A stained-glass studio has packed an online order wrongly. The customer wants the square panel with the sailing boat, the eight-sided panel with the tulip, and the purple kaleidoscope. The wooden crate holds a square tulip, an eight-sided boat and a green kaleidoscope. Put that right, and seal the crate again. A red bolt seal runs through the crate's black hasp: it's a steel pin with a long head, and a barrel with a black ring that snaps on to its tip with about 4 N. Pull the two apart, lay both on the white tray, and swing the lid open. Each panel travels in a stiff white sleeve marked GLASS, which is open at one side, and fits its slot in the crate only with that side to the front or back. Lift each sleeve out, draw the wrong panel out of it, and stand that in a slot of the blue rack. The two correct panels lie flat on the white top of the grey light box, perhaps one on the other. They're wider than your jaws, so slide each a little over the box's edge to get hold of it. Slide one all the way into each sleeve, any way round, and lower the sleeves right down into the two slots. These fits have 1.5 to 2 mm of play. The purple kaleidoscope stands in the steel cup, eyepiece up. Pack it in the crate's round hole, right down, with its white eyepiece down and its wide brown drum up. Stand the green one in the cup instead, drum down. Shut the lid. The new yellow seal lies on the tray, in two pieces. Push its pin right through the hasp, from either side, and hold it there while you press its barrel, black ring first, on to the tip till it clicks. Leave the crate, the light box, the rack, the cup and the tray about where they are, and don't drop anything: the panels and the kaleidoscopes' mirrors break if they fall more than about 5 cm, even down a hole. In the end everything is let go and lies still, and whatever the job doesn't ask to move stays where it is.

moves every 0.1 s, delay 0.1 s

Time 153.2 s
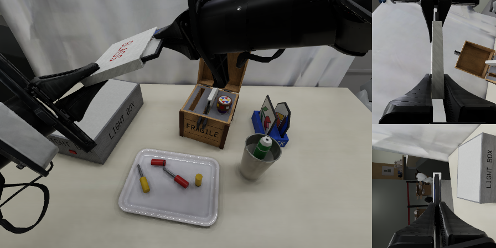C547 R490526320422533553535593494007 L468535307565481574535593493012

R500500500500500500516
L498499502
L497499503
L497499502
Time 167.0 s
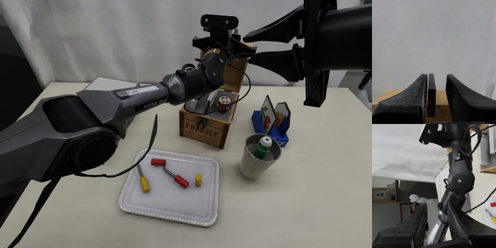C547 R522527314437538568538591484025 L531548384537490592593500463022

L499504502499500501493
L499503501499500501493
L500501500500500500494
L501501500500500500495
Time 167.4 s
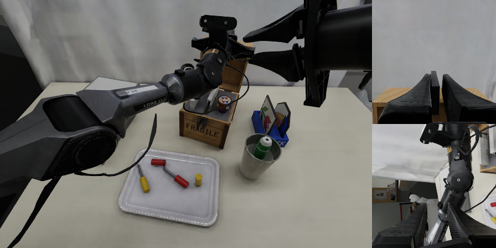C547 R522527314437538568538591484025 L530549385537491593593500463013

L501501499500501500495
L501500499500501500495
L501500499500500500495
L501501499500500500495
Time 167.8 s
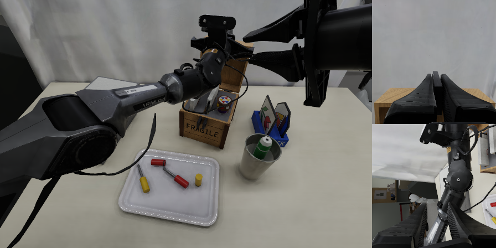C547 R522527314437538568538591484025 L530549386537491593593500463008

L500500499500500500495
L497499492498500501506
L494499484496500502500
L490501474493500503500
L488503468491500503500
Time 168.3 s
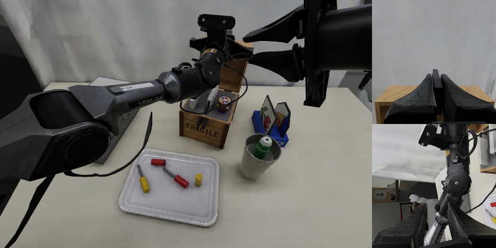C547 R522527314437538568538591484025 L529549383537494593593500463008

L486507464490500504500
L486509462490500504500
L486513462489499504500
L486516462489499505500
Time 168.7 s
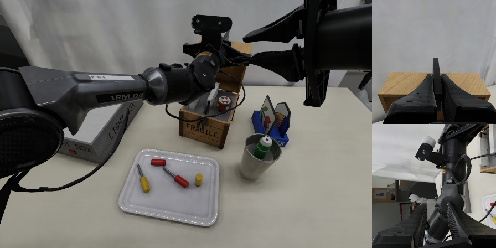C547 R522527314437538568538591484025 L525551371538506593593500462008

L486519463489499505500
L486521463489500505500
L487525465489500504500
L488528467490500504500
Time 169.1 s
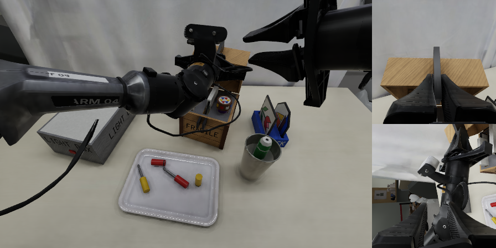C547 R522527314437538568538591484025 L519557358537520591593500462008

L489531469491499504500
L490534471492499503500
L491537473493499503500
L491540474493500503500
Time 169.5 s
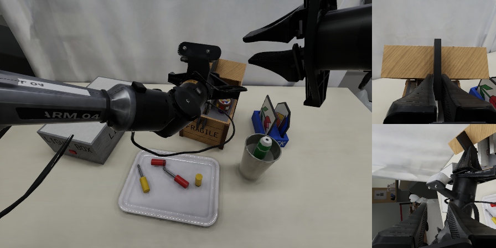C547 R522527314437538568538591484025 L516564351536527589593500463008

L493541478494500502500
L494542481494500502500
L495542485494500503500
L496544486493500503500
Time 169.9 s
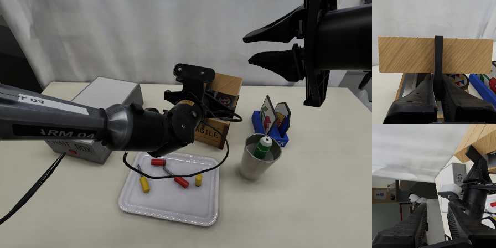C547 R522527314437538568538591484025 L514573345536531588593500463008

L497537489494500503500
L498531491494500502500
L498526493495500502500
L499524494495500503500
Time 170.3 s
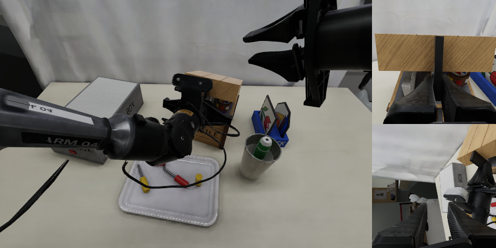C547 R522527314437538568538591484025 L513577343535532588593500463008

L499524494494500503514
L499524494494500503512
L499516496496500502507
L501497500
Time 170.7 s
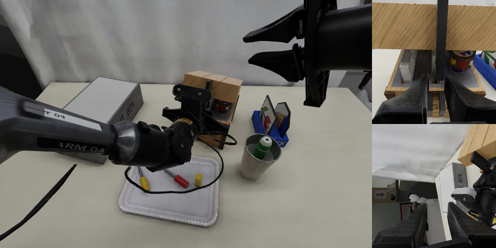C547 R522527314437538568538591484025 L512585341534539585593501463020

L502488502503499498500
L501488502503499498500
L501471503503499498500
L500454505504499498500
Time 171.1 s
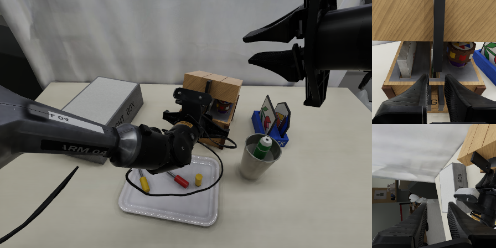C547 R522527314437538568538591484025 L513586341534540585593501462020

L503443510503500499500
L505443514
L508463522
L510481530
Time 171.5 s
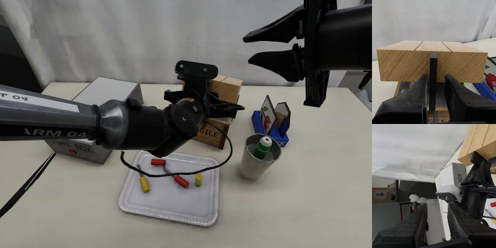C547 R522527314437538568538591484025 L515569344534536587593500463020

L505507520498501501500
L501528506496501503500
L498537495495501503500
L497537491495501503500
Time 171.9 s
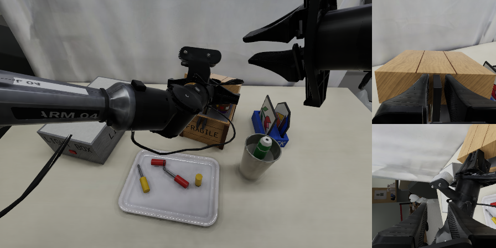C547 R522527314437538568538591484025 L516568349534537587593500464020

L497536492495501503500
L498538494495501503500
L499533496495501503500
L499530497495502504500
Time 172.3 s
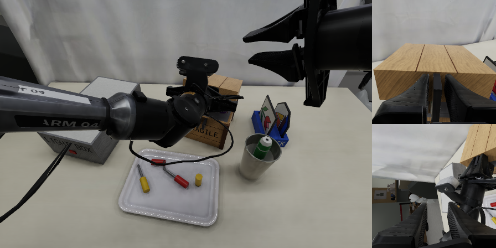C547 R522527314437538568538591484025 L515571347534537587593499464020

L499529498495502504500
L500529498495502504500
L500529498495502504500
L500528498495502505500
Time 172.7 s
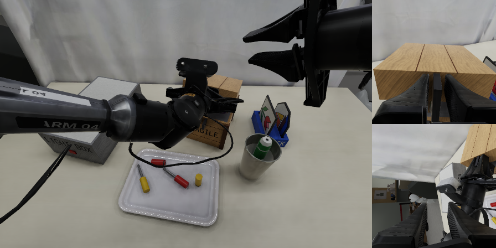C547 R522527314437538568538591484025 L515572347534536587593498464020

L500529498495502505500
L500528498495502505500
L500532498495502505500
L500535498495502505500
L500534498495502505500
L501534498494502505500
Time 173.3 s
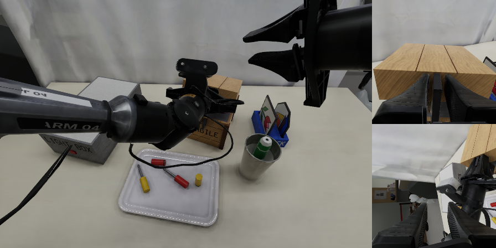C547 R522527314437538568538591484025 L515572347534535587594498465020

L501533497494502505500
L500533497494502505500
L501533498494502505500
L501533498493502505500
L501533497493503505500
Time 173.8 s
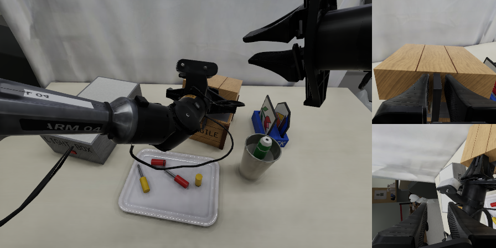C547 R522527314437538568538591484025 L515572347533535588594498465020

L501533497494503505500
L500524497495503504500
L500516496496503504500
L500508496498502504500
L499501495499503503500
L499491497499502502500
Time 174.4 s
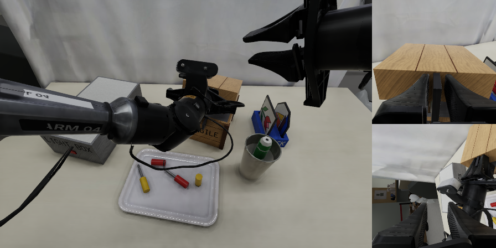C547 R522527314437538568538591484025 L515572347534536587593499464020

L498479499
L499468502
L501461505
L501471504
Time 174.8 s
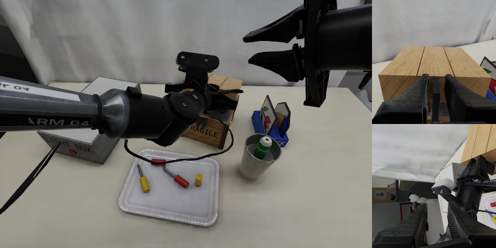C547 R522527314437538568538591484025 L515567346534537587593500464020

L501484503
L504500511
L508508520
L506517516
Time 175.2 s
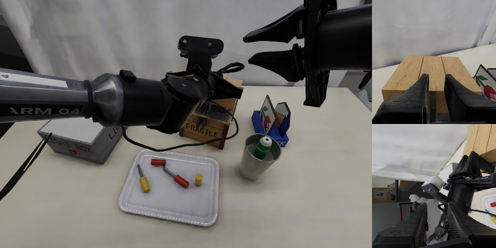C547 R522527314437538568538591484025 L516562348534537587593499464020

L502525508
L499530497498501502500
L496533491497501502500
L494534491496501503500
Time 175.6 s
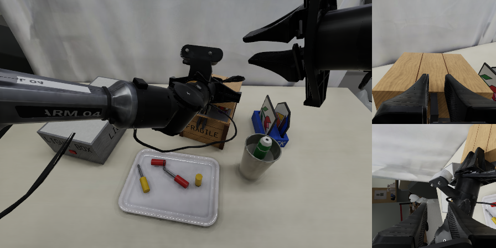C547 R522527314437538568538591484025 L517568350534537586593499463020

L495534491496501503500
L496530493497500503500
L498527495497500503500
L498519497
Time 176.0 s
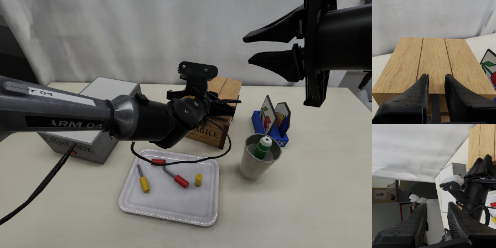C547 R522527314437538568538591484025 L515577347534541584593499463020

L499512499
L499508499
L499506500
L499506500
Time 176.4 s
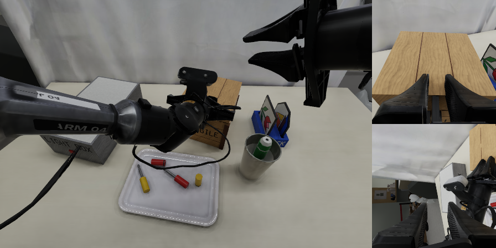C547 R522527314437538568538591484025 L515579347534542584593499463020

L499506500
L499506500
L499504500
L499503500
L499503500
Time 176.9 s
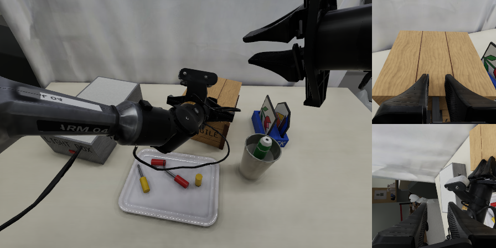C547 R522527314437538568538591484025 L515579347534542584593501463020

L499502500
L499502500
L499502500
L499502500
L499502500
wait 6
L492492484
L485483469501500501500
L475489464505503505508
L470495468509506508508
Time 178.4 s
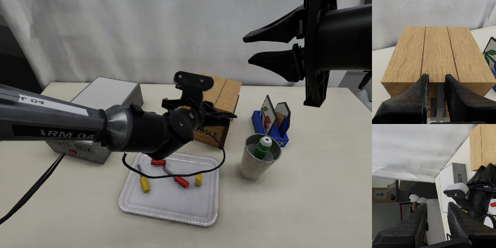C547 R522527314437538568538591484025 L511580341532544584593503463021

L470502472512512508511
L472512471512516508507
L484516470510520505500
L493516470508522502500
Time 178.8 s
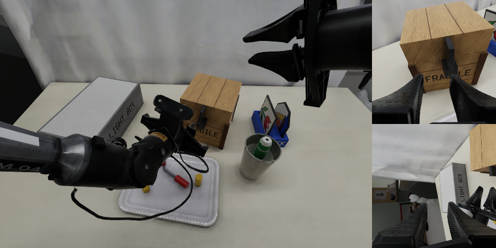C547 R522527314437538568538591484025 L500587329538543582585518451033

L503517471504523499500
L509520471501523497500
L513526467496523496500
L515530463492523495500
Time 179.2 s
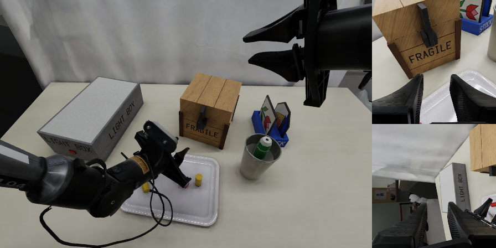C547 R522527314437538568538591484025 L498597318556544570570520432033

L513532455486524494500
L512533449483524494500
L509518464488516494500
L508504482494509495500
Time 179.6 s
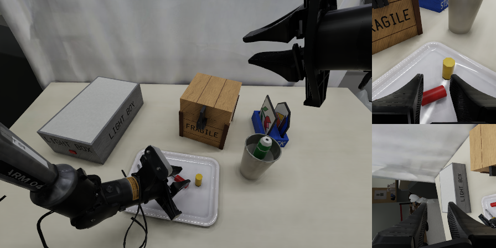C547 R522527314437538568538591484025 L499611302572552546551505414033

L507493498500503496500
L505491505502500496500
L505491505502500497500
L505491505502500497500
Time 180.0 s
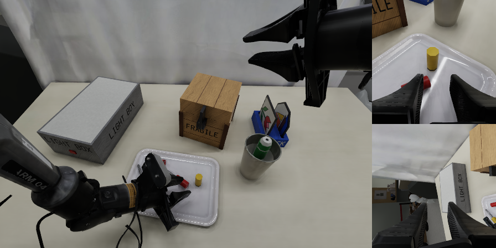C547 R522527314437538568538591484025 L500612299575553540547500412033

L504493504502500498500
L504493504
L504494504
L504494503
L502496502
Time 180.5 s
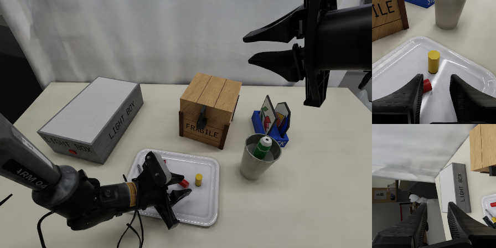C547 R522527314437538568538591484025 L500611300575552540547500412033

L501498501
hold
hold
L508504505
L516508510501500499500
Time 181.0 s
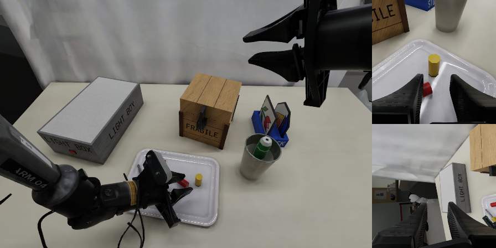C547 R522527314437538568538591484025 L502610301576550541547500412033

L521513512
L520517512
L516516508
L513515505
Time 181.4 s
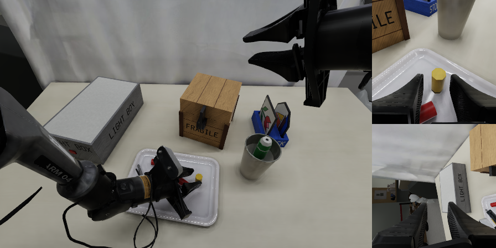C547 R522527314437538568538591484025 L508612305577548542548501412033

L507514501498499503500
L503512499498499503500
L500511497498499503500
L499510497498500503500
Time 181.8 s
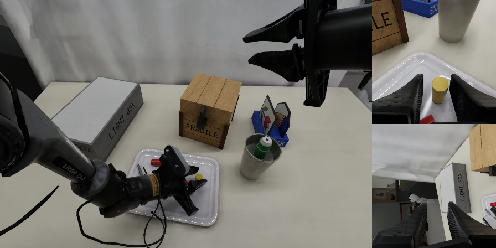C547 R522527314437538568538591484025 L511613307577547543548501412033

L499509496498500503500
L499509496498500503500
L499508497498500502467
L499505498499500501467
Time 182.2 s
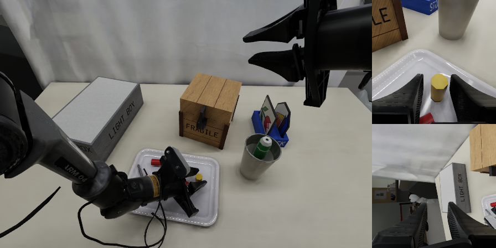C547 R522527314437538568538591484025 L511615306576549542548500412026

L499502499500500500481
L499501499500500500483
L499501500500500500483
L499501499500500500483
L499485500
L499470500
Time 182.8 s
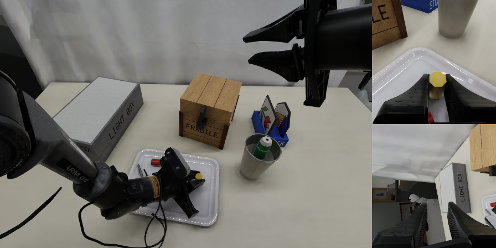C547 R522527314437538568538591484025 L510615306576549542548500412018

L494460507498496498490
L489457515496493495490
R485517505497494492500 L477463530493486491490
R470534511493489485500 L466469543492480488490
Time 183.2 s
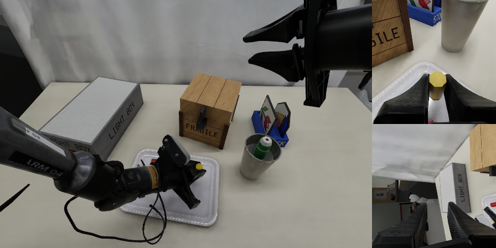C547 R522527314437538568538591484025 L510604309575548545552498415018

R459547512492485479500 L458472550491477485490
R456556510491483476500 L455473551491476483490
R456559505491482475505 L451472548492476482490
R456557501492482475505 L450469546494477481490
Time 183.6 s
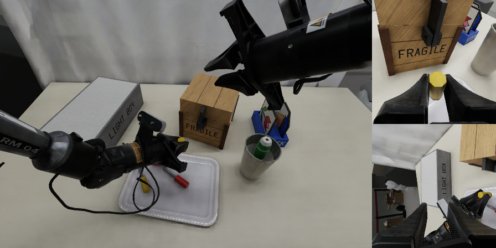C547 R509543319438558553560579484026 L497597325568544559571481432018

R457559496494482474500 L448467543495477480490
R458561493495481474500 L446467540496477480490
R461563489496481474500 L444467537497478479490
R462563487497481474500 L442467534498478479490
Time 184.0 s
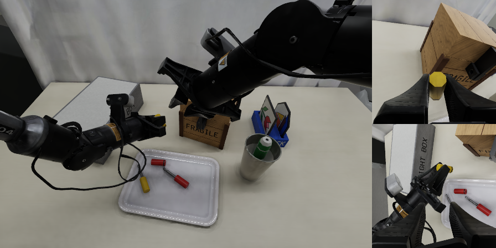C547 R494563318448577536582557495030 L480589340557536574581462456018

R465563483499481474500 L439467530500479479490
R467563481500481474500 L438466527501480479490
R470564478501480474500 L437466523502480479490
R472564476502480474500 L436466519502480479490
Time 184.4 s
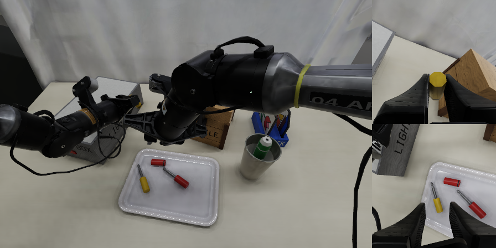C547 R481585313465590524593532515030 L461581351543528586579443478018

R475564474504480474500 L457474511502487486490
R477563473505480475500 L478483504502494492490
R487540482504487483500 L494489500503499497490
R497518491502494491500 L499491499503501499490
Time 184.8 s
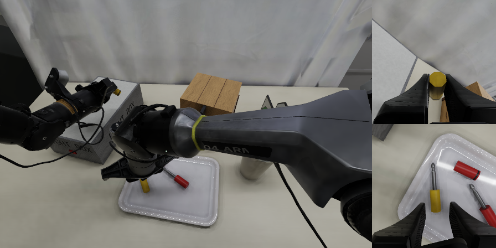C547 R471607304485597521592506539030 L447576356533523592573432491018

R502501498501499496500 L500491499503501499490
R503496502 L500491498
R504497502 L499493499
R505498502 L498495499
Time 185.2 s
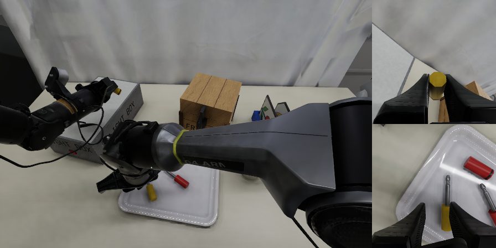C547 R469610303487597522590502544030 L448575356534521592572432489018

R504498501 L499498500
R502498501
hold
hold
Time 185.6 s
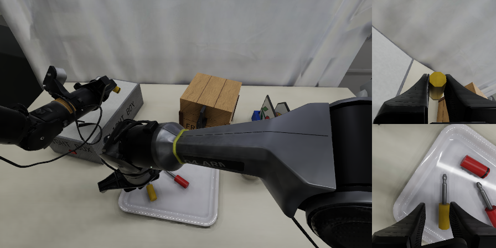C547 R470610303489597522590500543030 L448574356534520592572431488018

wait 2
R510507491500501501500
R520514483
R518523487
R506527495
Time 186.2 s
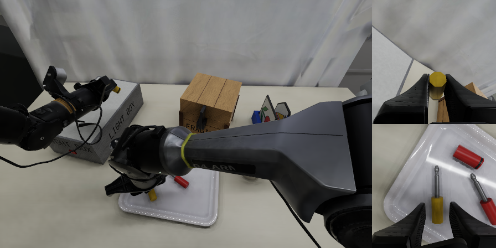C547 R475612301491597522591499541030 L448574356534520592572431488018

R496523500
R495522502
R498518501
R500513500
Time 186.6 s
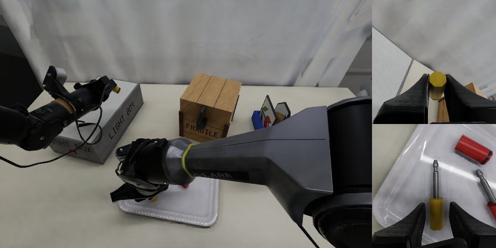C547 R475619300490597523591500541030 L448574356534520592572431488018

R500508499
R501506499
R501506499
R501506499
R501506499500500500470
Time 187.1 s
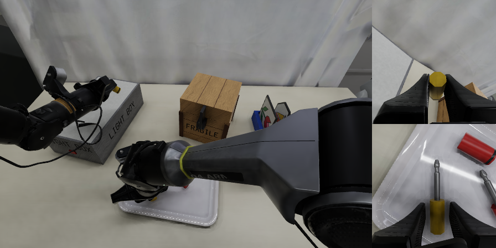C547 R475619300489597523591500541030 L448574356534520592572431488018

R501505499500500500470
R501503499500500499483
R501503499500500499483
R501503499500500499483
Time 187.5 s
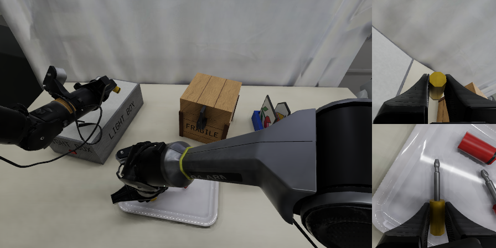C547 R475620300489597523591500541018 L448574356534520592572431488018

R501486499
R502470498
R497465493498494502490
R488462489497489507490
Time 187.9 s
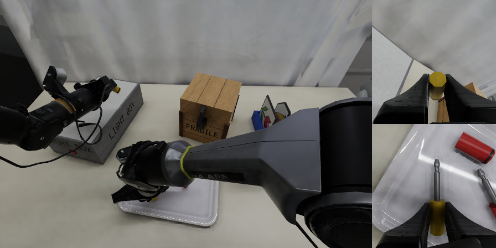C547 R476618300491597523591499542018 L448574356534520592572431488018

R476472482497481514490
R468483478498476519490
R466488480502475522490
R467488484505476522490
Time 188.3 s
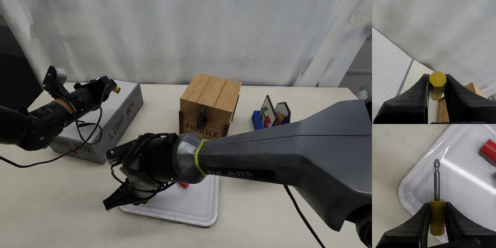C547 R470613294476596516580511559018 L448574356534520592572431488018

R471482493511480522490
R475478499514482522490
R481475508519486520490
R486474514522489518490
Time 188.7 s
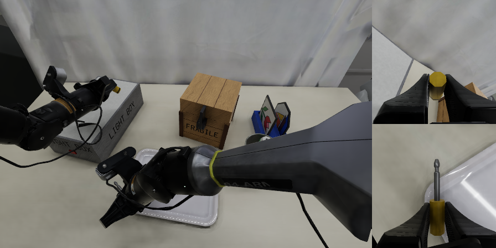C547 R463612291453587515561519577018 L448574356534520592572431488018

R495474523525494514490
R502474527528496511490
R512474533530500506490
R521475538533503501490
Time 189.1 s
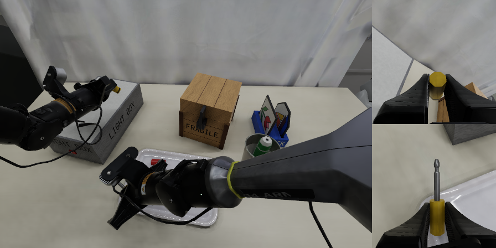C547 R463608296441575530550505586018 L448574356534520592572431488018

R532476540533506496490
R541477540534507491490
R551478539533509485490 L522500498494505489490
R559478538533511480490 L545501496489511478490
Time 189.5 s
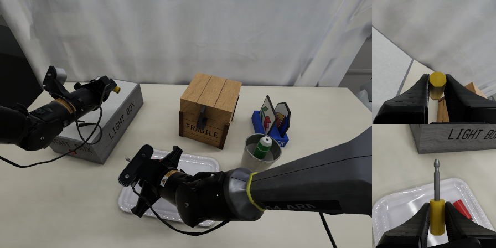C547 R474605307447564556552472581018 L448574356535520592571431488018

R570478534531513474490 L561505493483514471490
R578479531529515470490 L567509491480516470490
R585478523526516464490 L563520489478515472490
R590477517524517460490 L559529488478514474490
